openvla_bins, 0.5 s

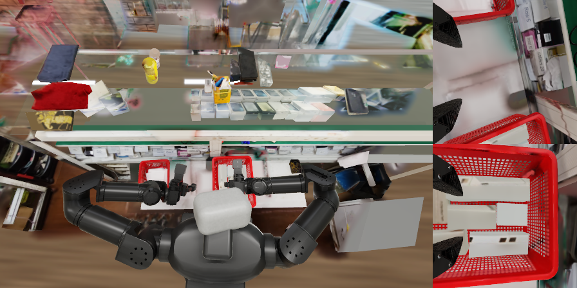R 105 234 1172, -1 16 99, 100 -2 1, 64. L -171 217 1123, 9 -2 100, 97 21 -9, 79. Camera 1280, 0 -40 -92

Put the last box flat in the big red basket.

126 116 89 130 128 128 221 128 128 128 128 128 128 219
